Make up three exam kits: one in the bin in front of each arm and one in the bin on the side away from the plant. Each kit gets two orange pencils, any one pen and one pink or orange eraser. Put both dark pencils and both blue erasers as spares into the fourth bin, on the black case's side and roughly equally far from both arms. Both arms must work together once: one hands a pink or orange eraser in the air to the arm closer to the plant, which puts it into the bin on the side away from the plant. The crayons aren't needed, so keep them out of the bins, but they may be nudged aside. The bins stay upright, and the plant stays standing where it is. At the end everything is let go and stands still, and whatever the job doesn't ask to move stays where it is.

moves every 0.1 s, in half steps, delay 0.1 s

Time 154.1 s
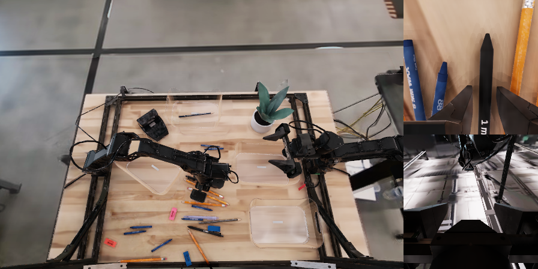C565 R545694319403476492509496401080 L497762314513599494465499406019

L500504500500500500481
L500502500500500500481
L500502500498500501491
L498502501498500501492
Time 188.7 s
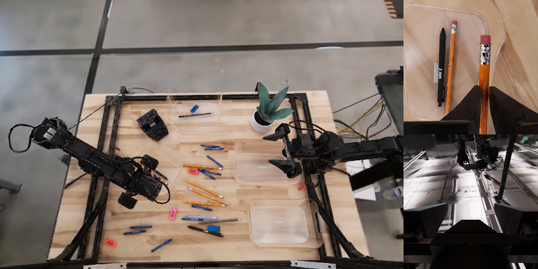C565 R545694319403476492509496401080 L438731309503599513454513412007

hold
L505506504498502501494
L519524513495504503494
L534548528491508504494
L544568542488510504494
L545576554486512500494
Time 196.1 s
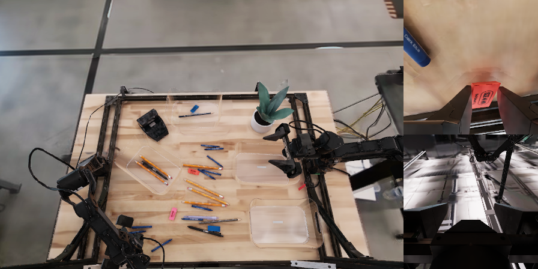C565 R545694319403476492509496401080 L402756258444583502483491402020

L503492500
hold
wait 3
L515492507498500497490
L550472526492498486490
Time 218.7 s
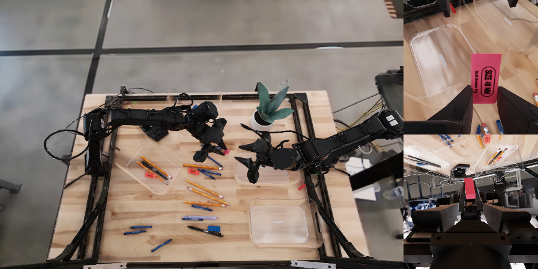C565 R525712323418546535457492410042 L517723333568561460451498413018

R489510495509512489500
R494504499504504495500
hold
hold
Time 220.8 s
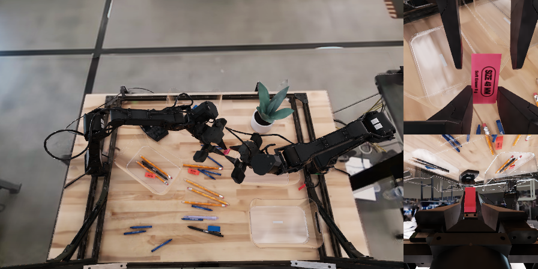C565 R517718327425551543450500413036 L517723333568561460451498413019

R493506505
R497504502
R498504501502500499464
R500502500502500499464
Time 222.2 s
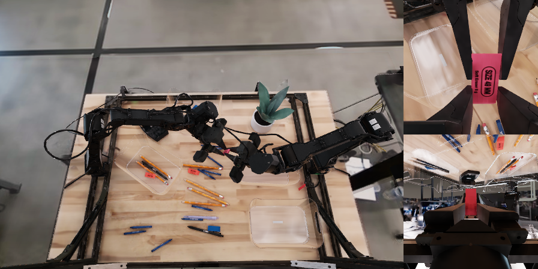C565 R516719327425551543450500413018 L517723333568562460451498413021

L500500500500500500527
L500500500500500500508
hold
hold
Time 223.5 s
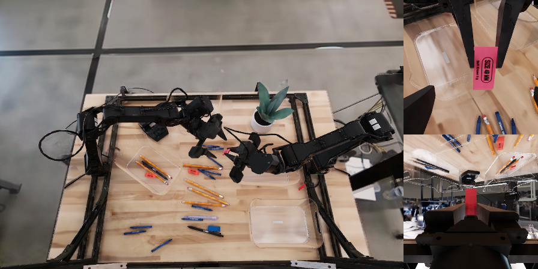C565 R516719327425551543450500413018 L513719335568561460451498413079

L495498489500498503500
L476496463499494508500
L449496431499490516500
L422494408501482519500
L396496400502478520500
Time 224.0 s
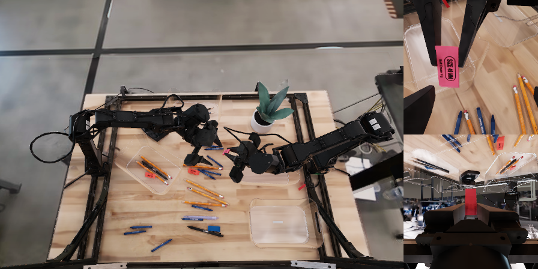C565 R516719327425551543450500413018 L506718326566566463456495411079

L375500404502474520500
L362508421503470518500
L357514441504468512500
L363520464503468505500
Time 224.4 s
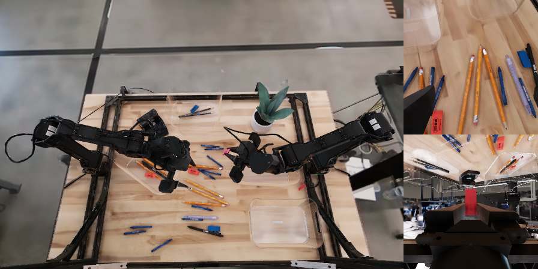C565 R516719327425551543450500413018 L481717308562575477474493404079

L378522485503472500500
L401524498503476498500
L429520506502482496500
L459512507499488496500
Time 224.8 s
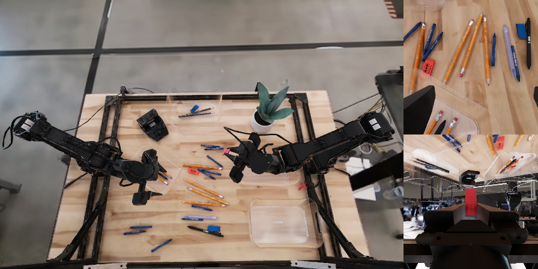C565 R516719327425551543450500413018 L458721304566575491492496400079

L483506504
L496500501
hold
hold
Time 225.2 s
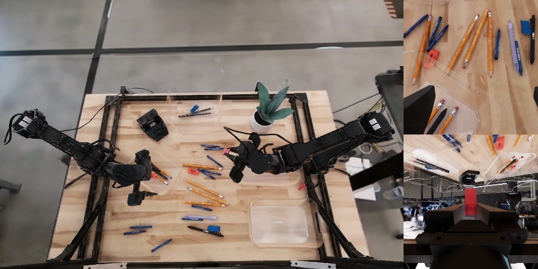C565 R516719327425551543450500413019 L454722305567574493495495400079

hold
R500504486500494497490
R500512444498478487490
R507520391498454472490
R523528347497436461490
R551534325497424453490
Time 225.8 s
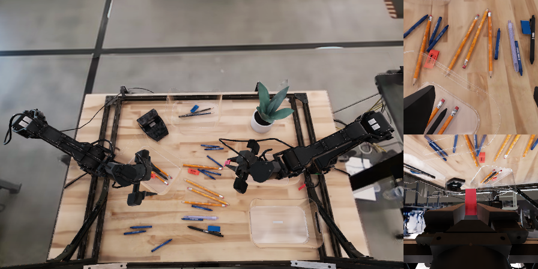C565 R518721313425561526470504405019 L454721305567574493495496400079

R581532322497422451490
R603524340497426451490
R611516369501434456490
R598510407501448463490
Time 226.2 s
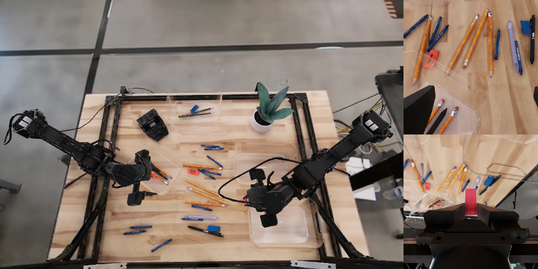C565 R538726280446583490523503403019 L454721305567574493495496400079

R566504444501468477490
R527502479499488491490
R505502497
hold
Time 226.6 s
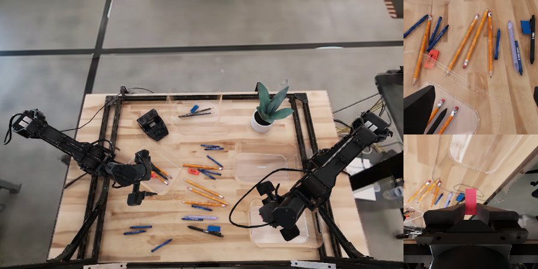C565 R549726271461590480541498409019 L454721305567574493495496400079

hold
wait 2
R541550493511492478490
R639642493537476430490
R725688519562468393490
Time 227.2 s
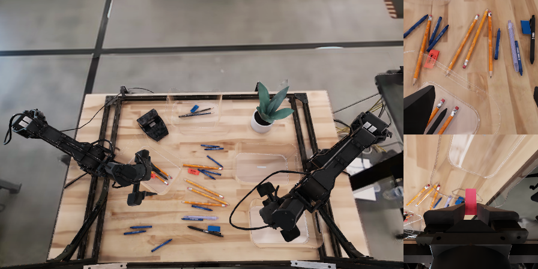C565 R555732270471594484544499410019 L454721305567574493495496400079

R704638541558476408490
R598552529529490458490
R517510507506500491490
hold
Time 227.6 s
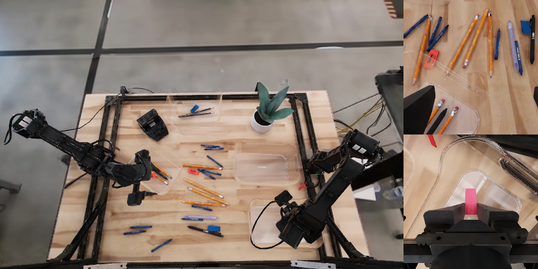C565 R587752276520597512555499417019 L454721305567574493495496400079

hold
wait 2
R500498500500500500514
R502496499500498500511
R500498500500500500509
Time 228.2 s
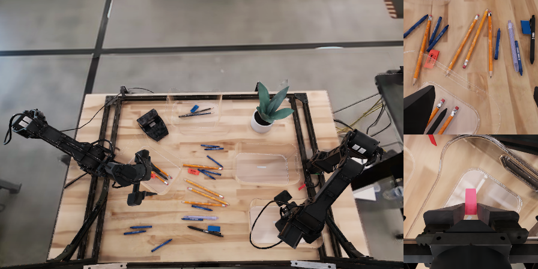C565 R587751276520597512555499416024 L454721305567574493495496400079

hold
hold
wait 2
R476492487495506506500
R414466460480522524500
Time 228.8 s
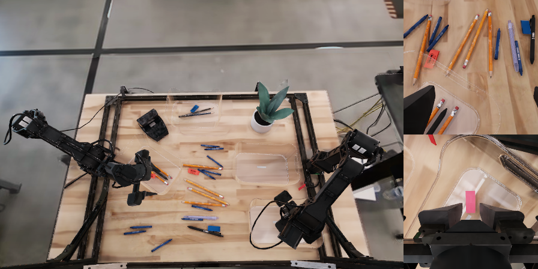C565 R586751276519597511554499416029 L454721305567574493495496400079

R338430440465540544500
R291398446457552557500
R302386472462550554500
R362412494475536537500
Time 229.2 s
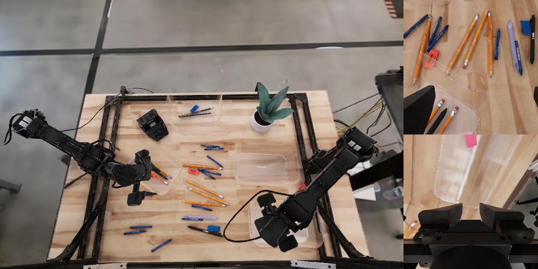C565 R554739265490599488531491405029 L454721305567574493495496400079

R441460500490516517500
R488492501
hold
hold
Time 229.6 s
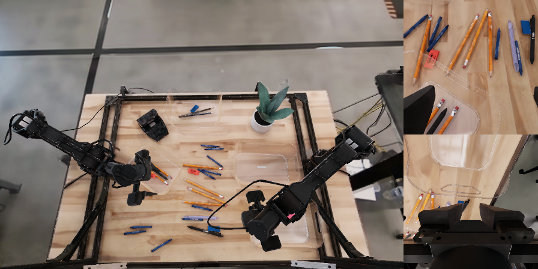C565 R542731264476596482521487403029 L454721305567574493495496400079

hold
R488504501501502502500
R458514503504508502500
R419528506507516503500
R387542516508522504500
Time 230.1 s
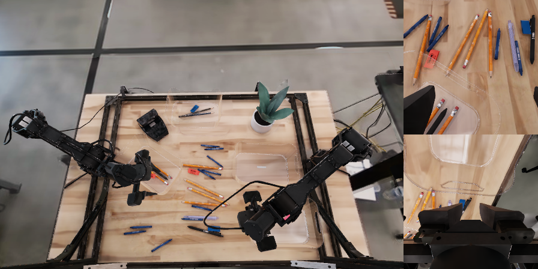C565 R536733264475596485518489402029 L454721305567574493495496400079

R371556524509524503500
R370568534509526503500
R384568540509524503500
R410560539509520503500
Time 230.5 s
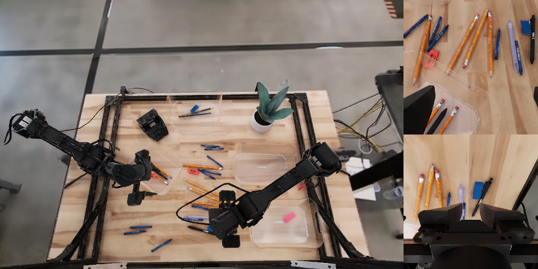C565 R512746269472596496502496400029 L454721305567574493495496400079

R443538527507512503500
R476516512
R494502502
hold
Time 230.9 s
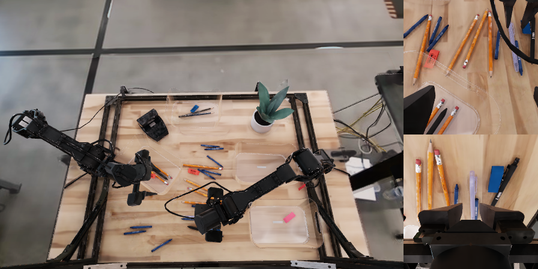C565 R502754274471596502494500400029 L454721305567574493495496400079

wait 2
R498508497
R497516495
R499522496
R500520500
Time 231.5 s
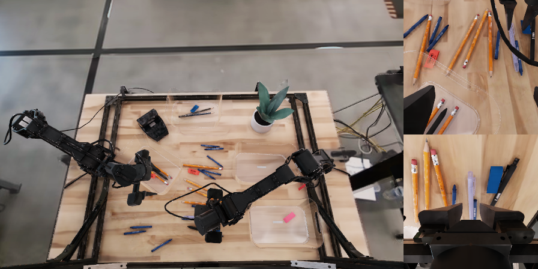C565 R501756273471596501495500400029 L454721305567574493495496400079

R500518500
R500518500
R500518500
R500516500
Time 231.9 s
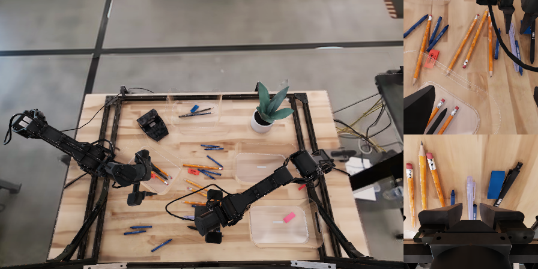C565 R501759273471596501495500400029 L454721305567574493495496400079

R500514500
R500512500
R500508500
R500504500500500500471
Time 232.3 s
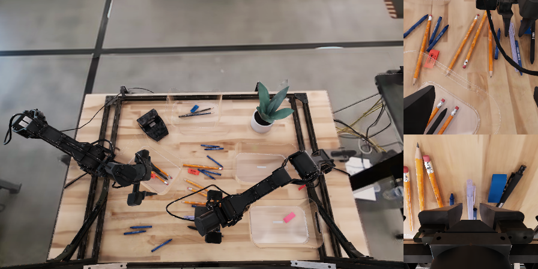C565 R501761273471596501495500400029 L454721305567574493495496400079

R500500500498500501471
R503502500500500500483
R502502499500500500492
R500500500500500500492
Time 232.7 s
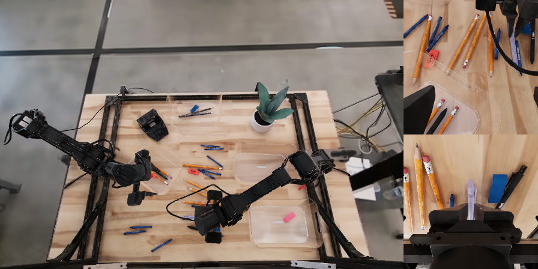C565 R501761273471596501495499400009 L454721305567574493495496400079

R500500500500500500492
R500488500
R501476502
R500470500
R500482500
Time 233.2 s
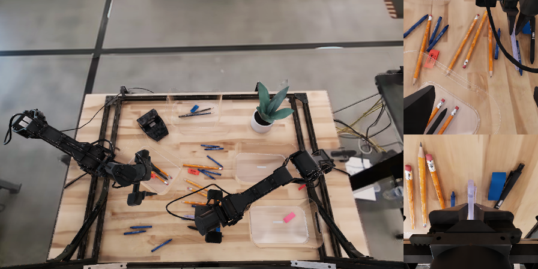C565 R501759273471596501495499400009 L454721305567574493495496400079

R502494499
hold
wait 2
R507492495
R526468477498498501492
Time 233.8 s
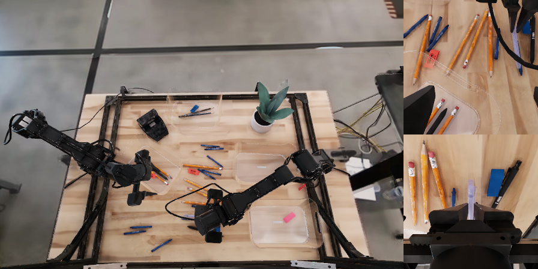C565 R502757273471596501494499400009 L454721305567574493495496400079

R556438458495498503492
R585412443491496504492
R611396442488496504492
R631392447488494504492
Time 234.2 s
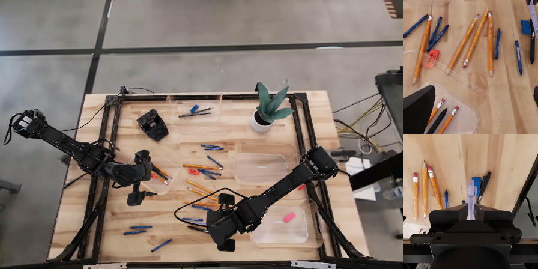C565 R514743264468595496497495400009 L454721305567574493495496400079

R647396459487494502492
R651404475487494502492
R646416493487496502492
R632432508488496501492
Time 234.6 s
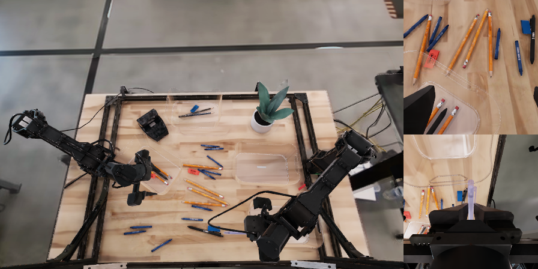C565 R542722256467593486501486401009 L454721305567574493495496400079

R611450515490496500492
R582468516492496499492
R550482512
R519494506
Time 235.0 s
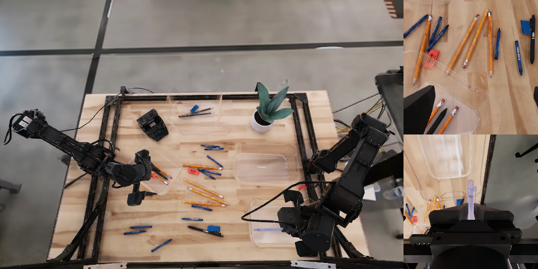C565 R562711259467592480504480402009 L454721305567574493495496400079

R504498502
hold
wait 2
R500520497502500499492
R503574493508502494492
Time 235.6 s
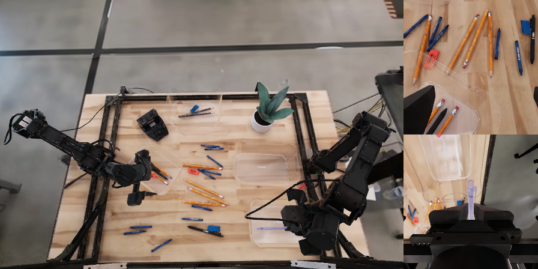C565 R564711259467592479503479402009 L454721305567574493495496400079

R513638498518504487492
R527678511524506486492
R537682533524506486492
R541654545521504488492
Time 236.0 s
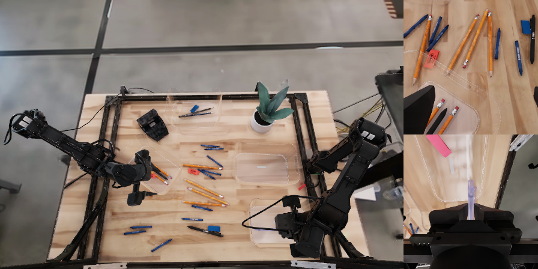C565 R568738261474596492500491400009 L454721305567574493495496400079

R531598537514502492492
R514540517508502497492
R502508503
hold
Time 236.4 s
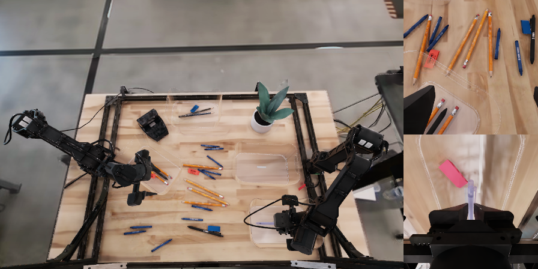C565 R573755267478598500498500400009 L454721305567574493495496400079

hold
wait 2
R500498500500500500517
R502496499500500500517
R500496500500500500514
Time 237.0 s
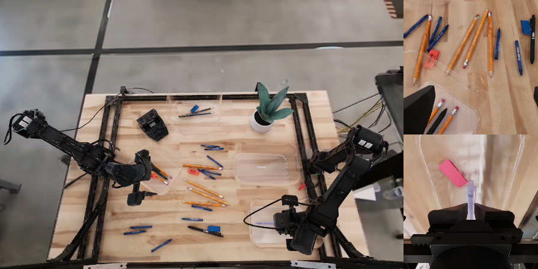C565 R573755267478598501498500400016 L454721305567574493495496400079

hold
hold
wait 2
R482488488494502502500
R437458466484504509500
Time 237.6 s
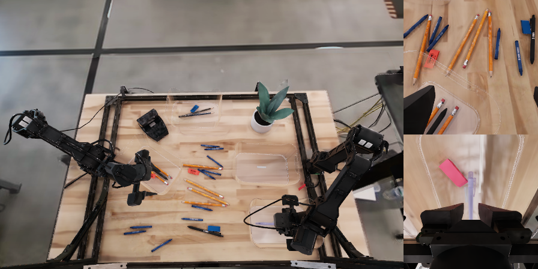C565 R572754266478597500497500400024 L454721305567574493495496400079

R381418449471506518500
R349390452467506526500
R353388471472508527500
R398420490484506519500
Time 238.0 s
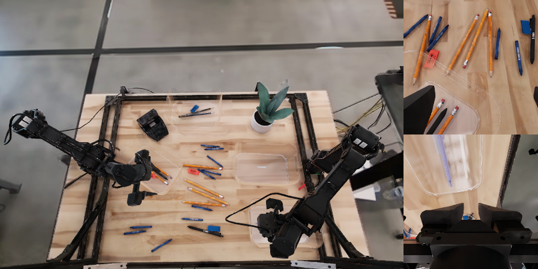C565 R548738257465592484494481402024 L454721305567574493495496400079

R456464496493502507500
R492494499
hold
hold
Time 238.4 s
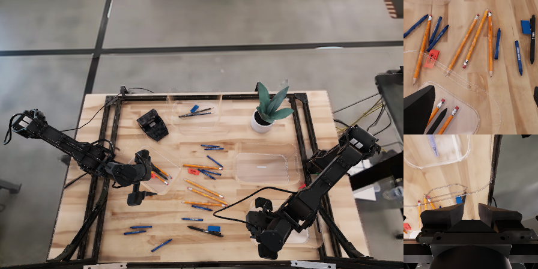C565 R539731256460589480494475403024 L454721305567574493495496400079

hold
R494502499
R475506496500502497500
R448512492501504494500
R423518491501506492500
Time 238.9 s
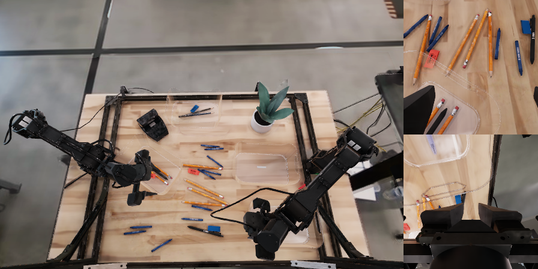C565 R535732255461590480492476403024 L454721305567574493495496400079

R408530494502508489500
R397540499501510487500
R393550507501510487500
R395556517499510488500
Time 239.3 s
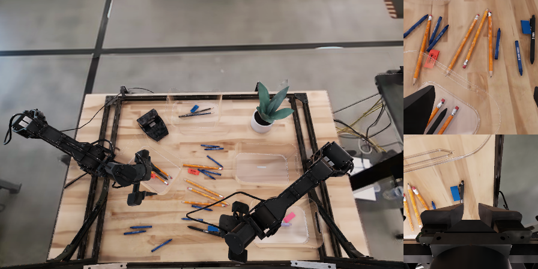C565 R517739255467593483484477404024 L454721305567574493495496400079

R404560523499510488500
R421558526499508491500
R440546522500506493500
R464528515499504496500
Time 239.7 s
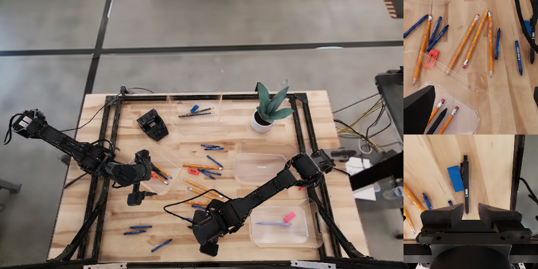C565 R499751260473595485476479405024 L454721305567574493495496400079

R485512506
R498502501
hold
hold
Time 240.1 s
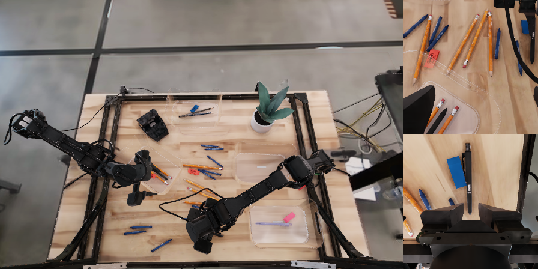C565 R496753261474595486475479406024 L454721305567574493495496400079

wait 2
R498510501
R500518500
R500520500
R500520500
R500518500
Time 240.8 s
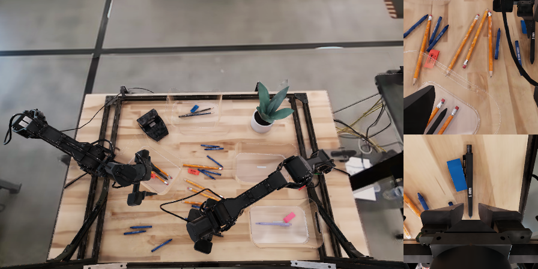C565 R496756261474595485475479406024 L454721305567574493495496400079

R500516500
R503514500
R503512500
R500512500
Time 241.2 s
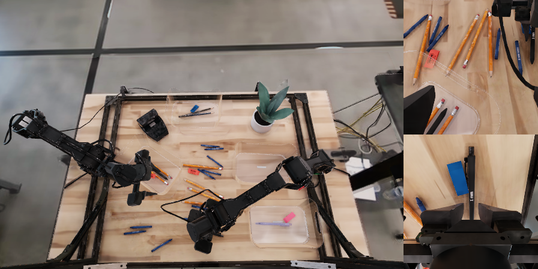C565 R496759261474595485475479406024 L454721305567574493495496400079

R500506500499500498475
R500502500499500498475
R500500500500500500486
R500500503500500500492
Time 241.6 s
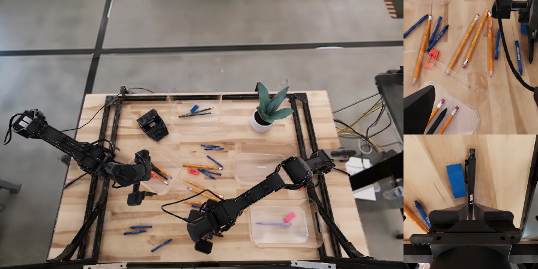C565 R496760261474595485475478406009 L454721305567574493495496400079

R501502502502500499492
R500500500500500500492
R500488500
R501478502
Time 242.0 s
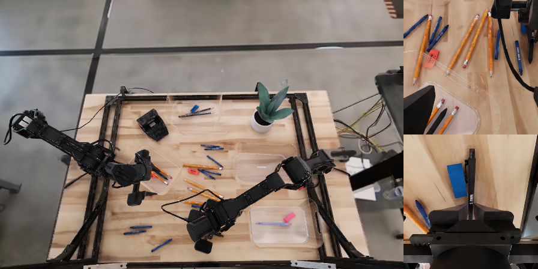C565 R496760261474596485475478406009 L454721305567574493495496400079

R500468500
R499478498
R500494500
hold
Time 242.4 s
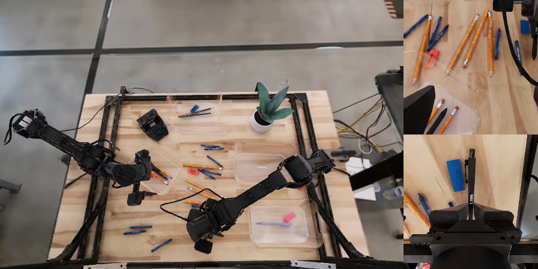C565 R496756261474595485475478406009 L454721305567574493495496400079

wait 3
R502496506
R510482522503498500492
R521464544506494501492
R535450564508490501492
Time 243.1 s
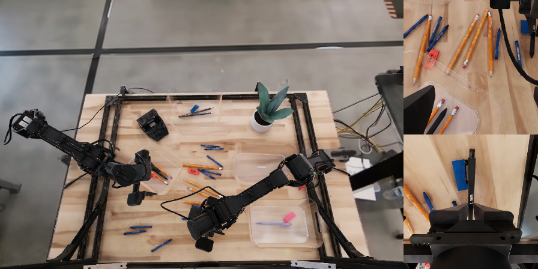C565 R498754264474596486476479405009 L454721305567574493495496400079

R549442581510490500492
R564440595511488502492
R577442600513486501492
R593450601513486501492
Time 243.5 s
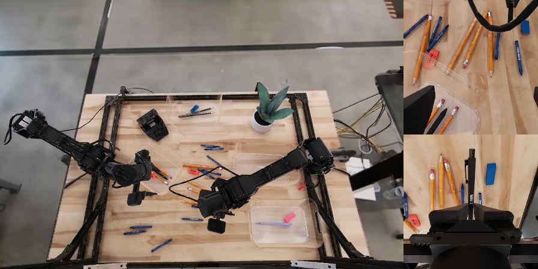C565 R508742280475596489484485402009 L454721305567574493495496400079

R601458600512486499492
R608470595512486499492
R608484585512484499492
R603494574512486499492
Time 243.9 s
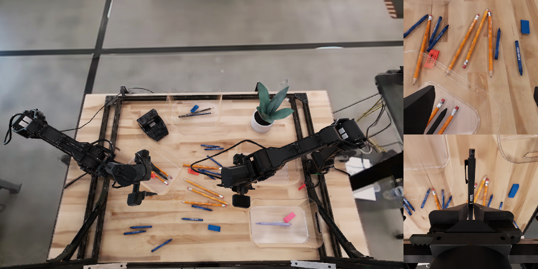C565 R529733300476597494494493400009 L454721305567574493495496400079

R594502561510488498492
R578508546509490499492
R559510532506492498492
R535506519
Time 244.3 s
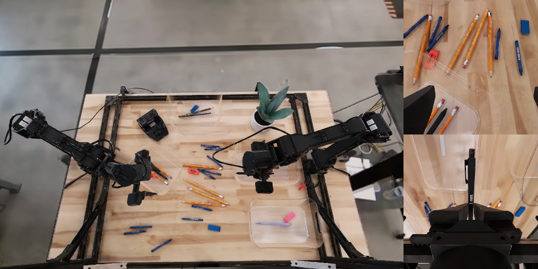C565 R547733311477597498502498400009 L454721305567574493495496400079

R513502508
hold
hold
hold
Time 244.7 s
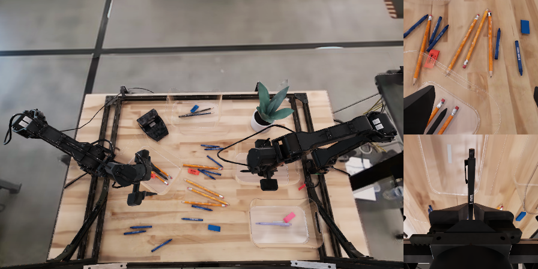C565 R550734313477597499504499400009 L454721305567574493495496400079

hold
R502528513500504497492
R514592541500512490492
R536642565500520483492
R542622556500518483492
R524556527499508491492
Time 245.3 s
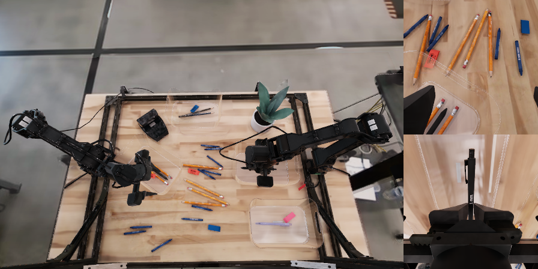C565 R554752321485599501494500400009 L454721305567574493495496400079

R503512505
hold
hold
hold
